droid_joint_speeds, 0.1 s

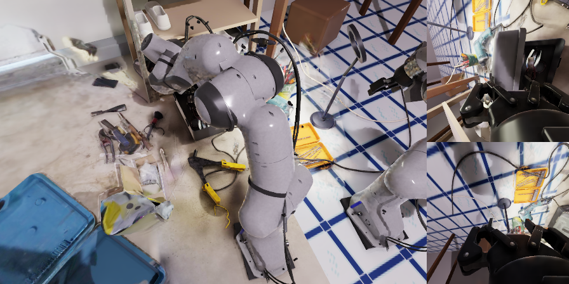R joints 25 -77 -29 -164 -36 109 20, 305 -292 358, 37 -2 -93, 6 100 0, 88. L joints 31 20 -12 -104 -35 112 25, 609 308 237, 9 -60 -80, -14 78 -61, 80. Camera -261 474 1056, 57 -13 -81, -23 -97 0

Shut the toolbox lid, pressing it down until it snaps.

[0.00, 0.00, 0.00, 0.00, 0.00, 0.00, 0.00, 0.00, 0.06, -0.03, 0.05, 0.21, 0.06, -0.26, -0.04, 0.10]
